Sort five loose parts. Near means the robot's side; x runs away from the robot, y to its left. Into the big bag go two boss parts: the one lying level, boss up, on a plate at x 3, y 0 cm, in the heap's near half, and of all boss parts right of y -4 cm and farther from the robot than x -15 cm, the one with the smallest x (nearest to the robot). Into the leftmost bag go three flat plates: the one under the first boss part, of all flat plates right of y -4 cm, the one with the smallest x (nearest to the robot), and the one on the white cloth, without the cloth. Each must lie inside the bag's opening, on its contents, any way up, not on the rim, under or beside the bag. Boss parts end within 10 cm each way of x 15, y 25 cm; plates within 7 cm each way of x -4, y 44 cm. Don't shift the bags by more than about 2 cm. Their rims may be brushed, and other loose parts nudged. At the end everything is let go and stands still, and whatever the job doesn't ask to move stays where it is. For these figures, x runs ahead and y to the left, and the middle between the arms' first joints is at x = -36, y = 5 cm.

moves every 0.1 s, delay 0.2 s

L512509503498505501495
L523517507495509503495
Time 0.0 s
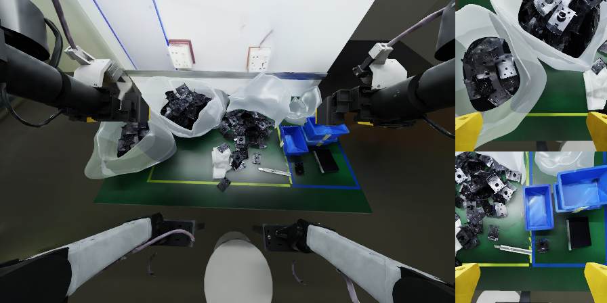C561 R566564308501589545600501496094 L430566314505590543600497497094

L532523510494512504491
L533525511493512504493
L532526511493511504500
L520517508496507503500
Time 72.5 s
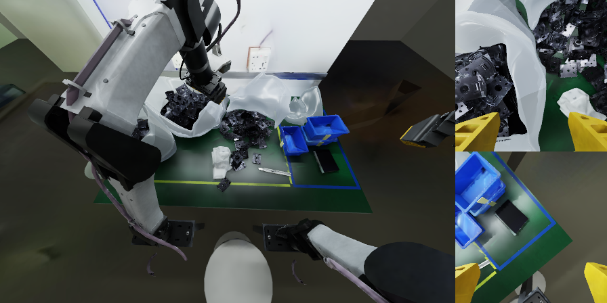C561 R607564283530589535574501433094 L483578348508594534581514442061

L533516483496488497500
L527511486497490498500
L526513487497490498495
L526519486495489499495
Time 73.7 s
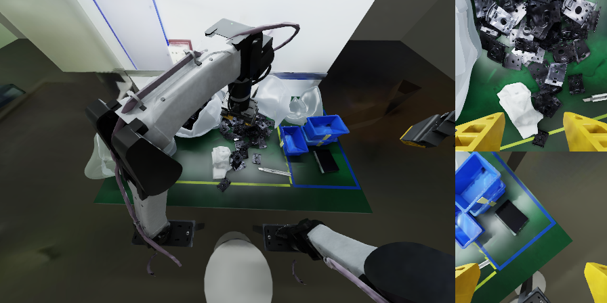C561 R607564283530589535574501433094 L507590332508598520592500461052

L533540480490490501500
L528536483491492502500
L527537483490491502495
L528538484490489502495
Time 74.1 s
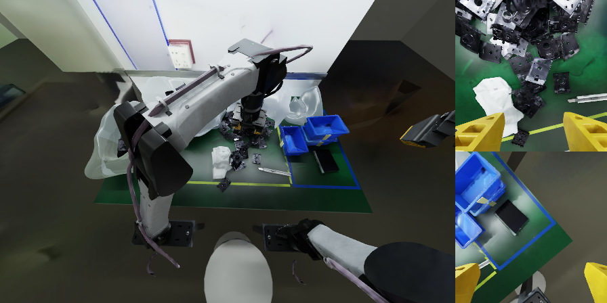C561 R607564283530589535574501433094 L515597326508599514595497468052

L532538482490489502500
L526527486493491501500
L521526490495494502500
L516526494496495503500
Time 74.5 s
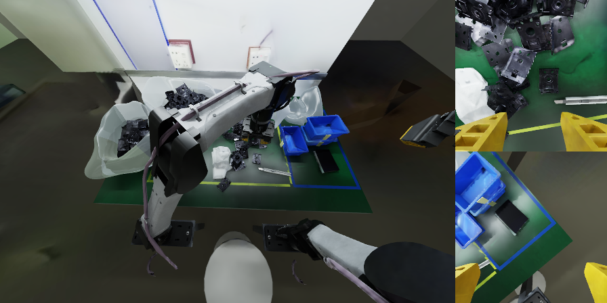C561 R607564283530589535574501433094 L523608320505600504597496477048

L515530496496496504500
L513530495496498504500
L511525496497499503500
L509521498
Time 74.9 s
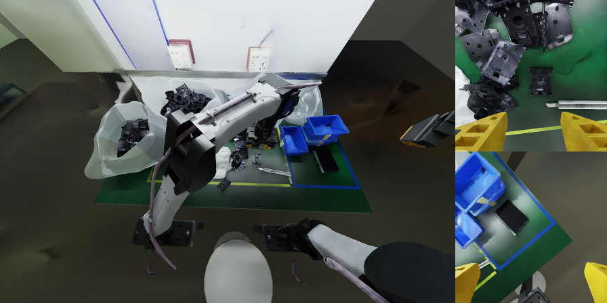C561 R607564283530589535574501433094 L526615318502600500598498482048

L507520498
L507522498
L504525496498500503500
L503525495498500503500
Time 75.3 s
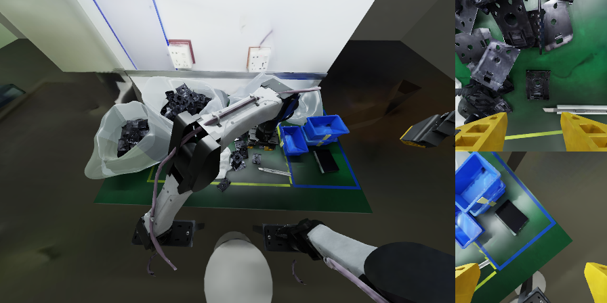C561 R607564283530589535574501433094 L528617318503600499598497483048

L503525494498500503500
L503520494498500503500
L503515495498500503500
L504513496
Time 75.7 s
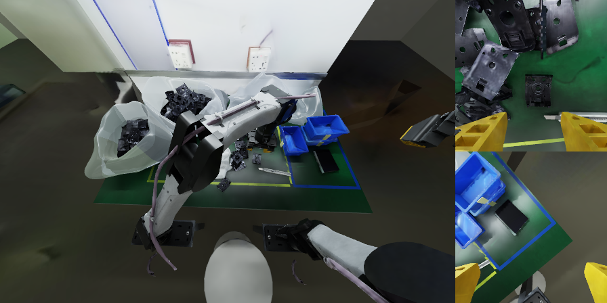C561 R607564283530589535574501433094 L528621318502600499598498483048

L504513496
L504513496
L504513496
L504513496
L504513496
L503511497
L502506499
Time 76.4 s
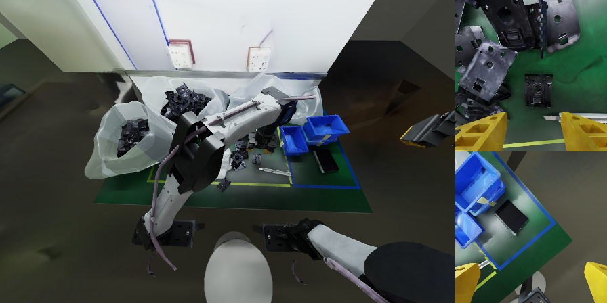C561 R607564283530589535574501433094 L528622318502600499599498483048

L502500502
L502498502
L502498503
L502498503
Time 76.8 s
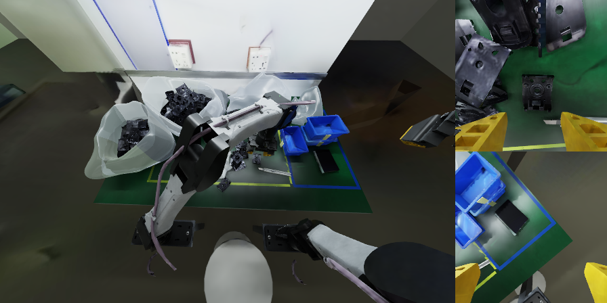C561 R607564283530589535574501433094 L528625316500600497599500483048

L502498503
L502498503
L502498503
L502498503
L502498503
L502498503
L503507501502501499500
L503517500502502499500
L500525496500503501500
L497526493499504502500
L498522496500503501500
L497520497500503501500
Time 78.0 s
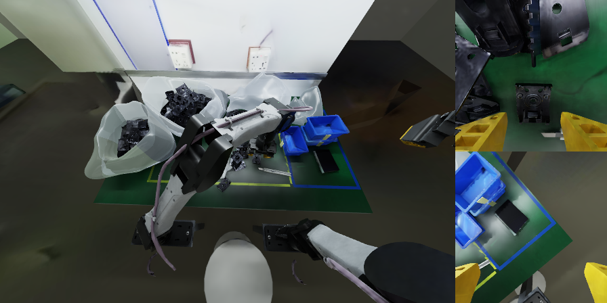C561 R607564283530589535574501433094 L530631316501600498598499482048

L497514498
L496511498
L497508498
L497507499
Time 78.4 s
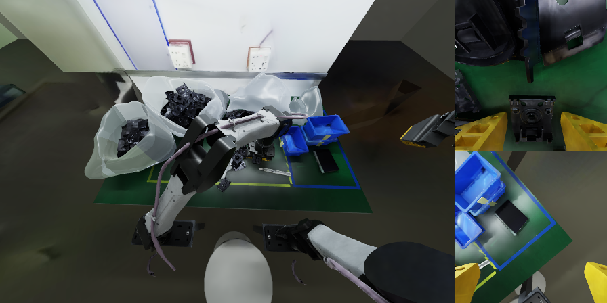C561 R607564283530589535574501433094 L530636316501600498598499481048

L497507498
L497507499
L497507499500502502495
L497507498500502502495
L497507498499502501490
L497507498499502501490
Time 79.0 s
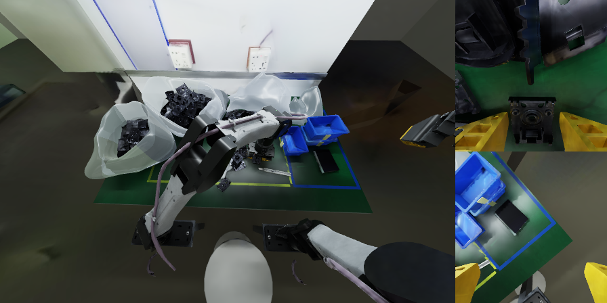C561 R607564283530589535574501433094 L530636316501600498598499481044

L497507498499502502490
L497507498499502502490
L497507498499502501495
L497507498499502501495
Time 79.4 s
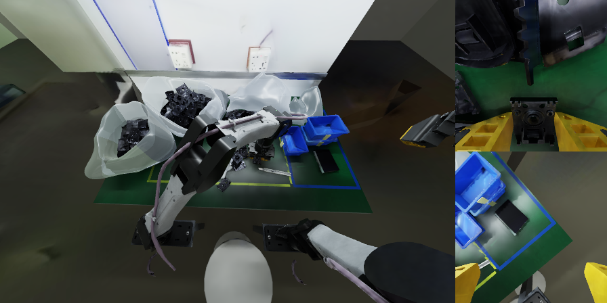C561 R607564283530589535574501433094 L530636316501600499598499481036

L501485501502502498495
L504464504504502495505
L503446504505502494500
L504429506508502491500
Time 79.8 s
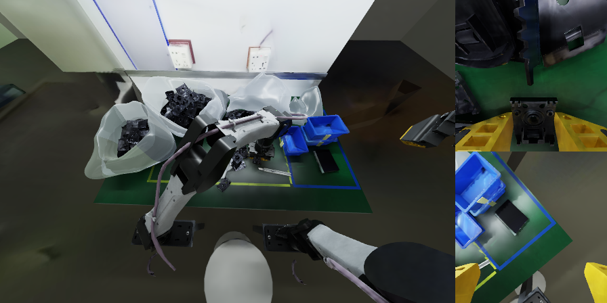C561 R607564283530589535574501433094 L530636316501600498598499481036

L504418508510502488500
L501415508511502487500
L499426507510501489500
L497438505509501490500
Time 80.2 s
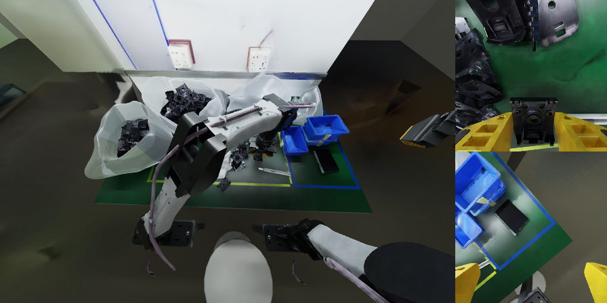C561 R607564283530589535574501433094 L529622315504600500598497480036

L498453505507501492500
L498461505506501493500
L498474505505501495500
L497482504503501497500
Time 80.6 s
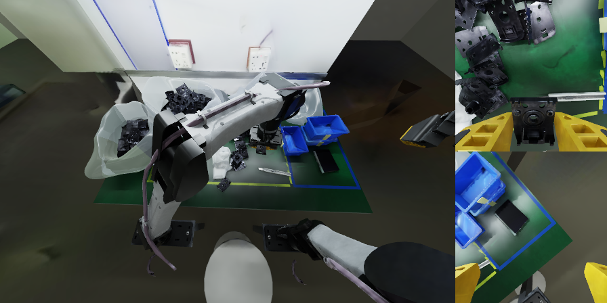C561 R607564283530589535574501433094 L529609315509599505598492480036

L495486503502501498500
L496489503
L496492503502501499500
L494495502
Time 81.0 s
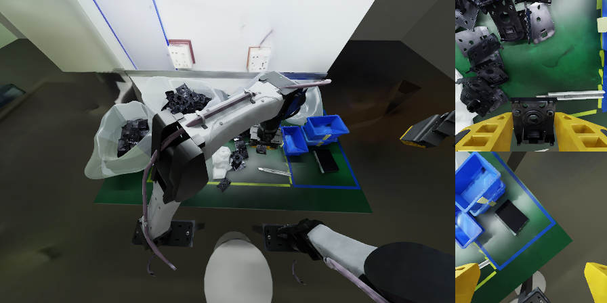C561 R607564283530589535574501433094 L529609315509599505597492479036

L494498502501501500500
L494500502500501501500
L495497503
L496497503
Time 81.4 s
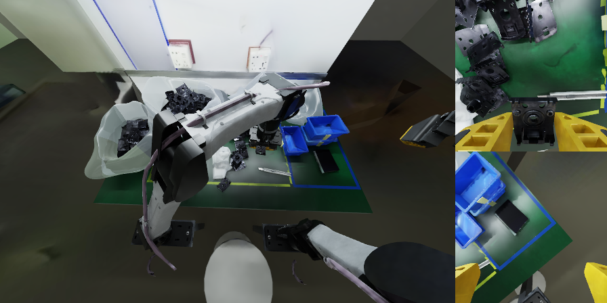C561 R607564283530589535574501433094 L528610315509600504598493479036

L496497503
L496497503
L496497503
L495497503
L496497503
L496497502
L497497502
L497497502
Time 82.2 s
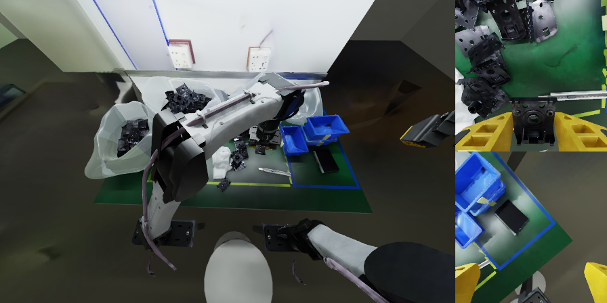C561 R607564283530589535574501433094 L528610315508600504597493478036

L497497502
L497497502
L497497502
L497497502
L497497501
L498497500
L499497500
L499497499
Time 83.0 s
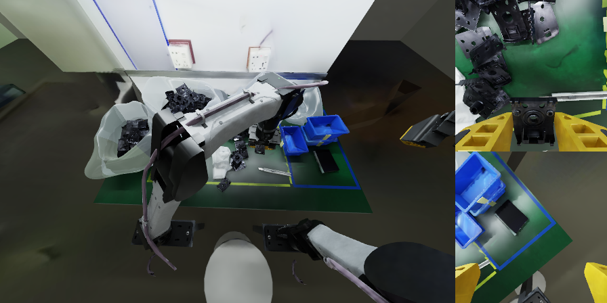C561 R607564283530589535574501433094 L528610316508600504597493478036

L499497499
L499497499
L499497499
L499497499
L499497499
L499497499
L499497499
L489482502502499498500
L479466504504498496500
L463453507505496495500
L452447507506495496500
L452457505505496497500
L458469504504497498500
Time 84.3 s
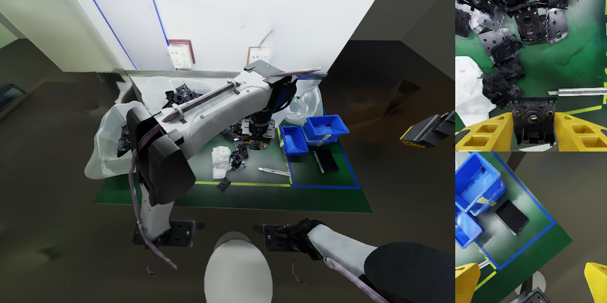C561 R607564283530589535574501433094 L519601317510599507598491482036

L463478503503498500500
L477487501
L475488502502499500500
L469487502502499501500
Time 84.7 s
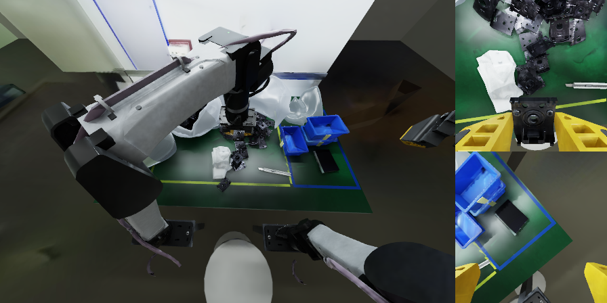C561 R607564283530589535574501433094 L505591319512599510599490487036

L461485503503497501500
L459483503504497500500
L458485503504498500500
L458488503504498501500
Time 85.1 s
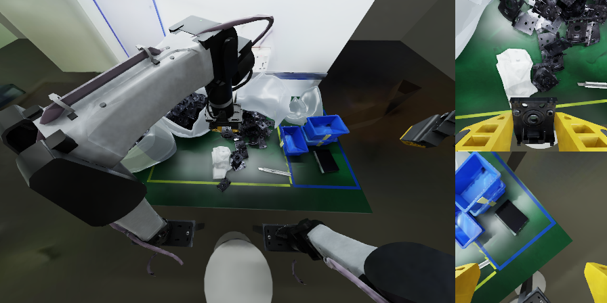C561 R607564283530589535574501433094 L494587320511599511599490490036

L458492503503499502500
L458494503502499502500
L458494504502499502500
L458496503502499503500
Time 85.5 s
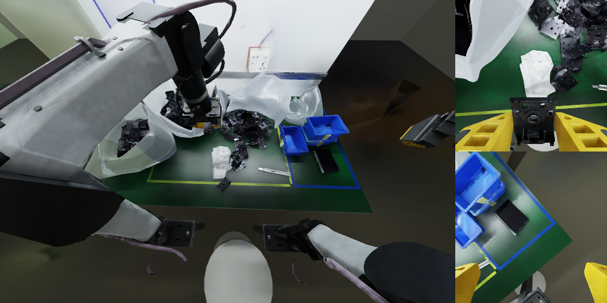C561 R607564283530589535574501433094 L479584321510598515599491495036

L459498502501499503500
L458499502500499503500
L457500503500499503500
L458501503500500503500
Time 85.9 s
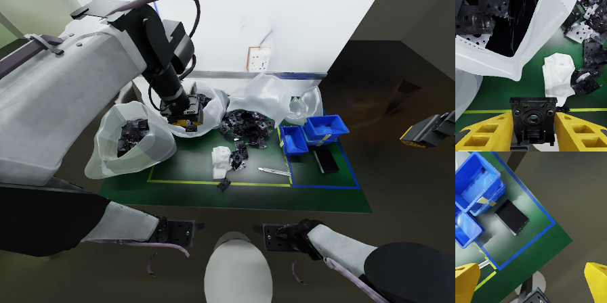C561 R607564283530589535574501433094 L465583323507599516600493500036

L459502502500500503500
L459500502500500503500
L458499503501500503500
L458498503501500503500
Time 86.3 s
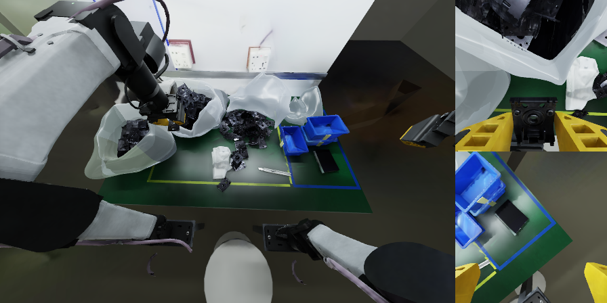C561 R607564283530589535574501433094 L450584324504599515600496505036

L458498503502500503500
L459498504503500503500
L459498506503500503500
L458498507503500503500
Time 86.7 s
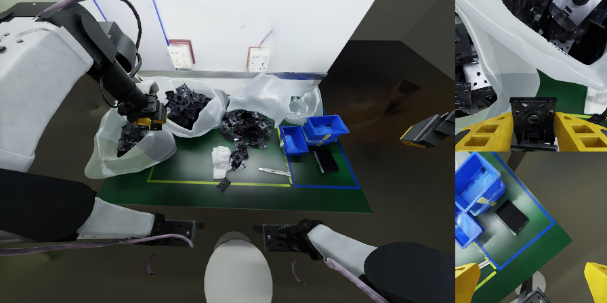C561 R607564283530589535574501433094 L435584325501599515600498509036

L458498508502500503500
L457498511502500503500
L460504514500500502500
L465509513498500501500
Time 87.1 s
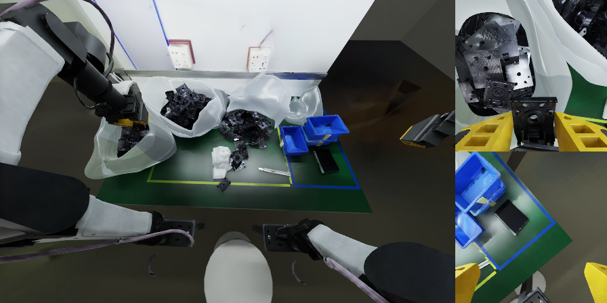C561 R607564283530589535574501433094 L420584324498599516599500513036

L472512512497500501500
L480509511
L487509510498501500500
L491510510498501500500
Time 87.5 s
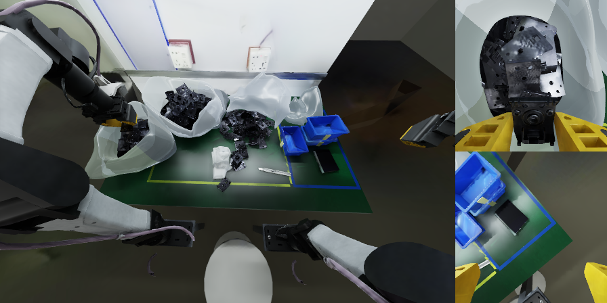C561 R607564283530589535574501433094 L409587326497599512599501515036

L492512510498501500500
L494511509498501500500
L494511508498500500500
L494510508
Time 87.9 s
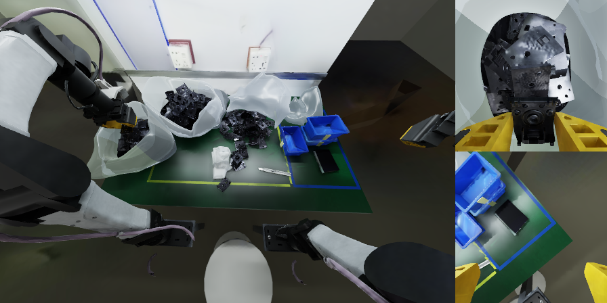C561 R607564283530589535574501433094 L408590326498600509599501514036

L495512508
L495513508
L497513505
L498513503
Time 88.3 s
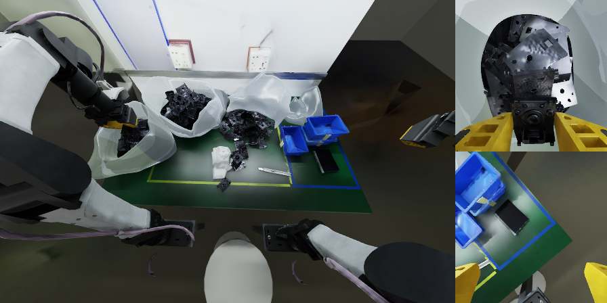C561 R607564283530589535574501433094 L407591327498600509599501514036

L497511503
L497509504498500500517
L497509504498500500517
L497508504498500500510
